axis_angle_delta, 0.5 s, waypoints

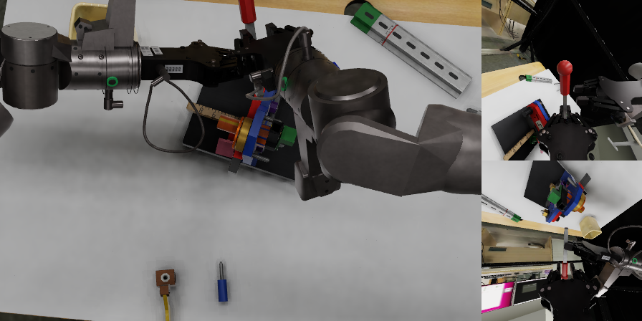R 466 5 273, 58 34 -74, -40 91 11, 23. L 450 12 218, 19 -94 -27, -58 -33 74, 8. Camera 149 -7 1087, 20 2 -98, 10 -99 0

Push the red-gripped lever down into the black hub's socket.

right position: 1.3 0.8 -1.7; rotation: 0.33 0.82 -0.46 0.1; gripper: 2.4
left position: 0.0 0.0 0.0; rotation: -0.42 0.86 0.29 0.1; gripper: 0.0
